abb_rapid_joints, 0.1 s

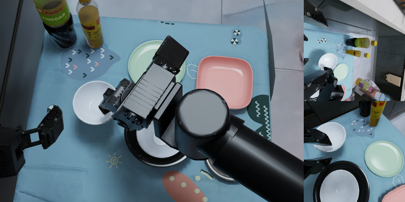R joints -42 -17 66 -86 -130 2 -67, 432 76 96, 18 31 -93, -46 -81 -36, 4. L joints 14 6 13 -155 50 86 30, 384 206 253, 76 -7 -65, -2 -100 9, 74. Camera 152 -21 924, 35 2 -93, 7 -100 0
T_ROB_R: MoveAbsJ [-42.3,-16.9,66.1,-85.7,-130.1,1.7,-66.9], vmax, fine, tool0;
T_ROB_R: g_MoveTo 3.9;
T_ROB_L: MoveAbsJ [14.4,5.8,13.4,-155.0,49.5,85.6,30.2], vmax, fine, tool0;
T_ROB_L: g_MoveTo 73.9;

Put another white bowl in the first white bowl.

T_ROB_R: MoveAbsJ [-40.3,-22.7,64.8,-92.5,-130.8,1.7,-67.7], vmax, fine, tool0;
T_ROB_R: g_MoveTo 0.0;
T_ROB_L: MoveAbsJ [10.0,0.8,11.6,-148.1,56.4,85.7,41.4], vmax, fine, tool0;
T_ROB_L: g_MoveTo 64.2;
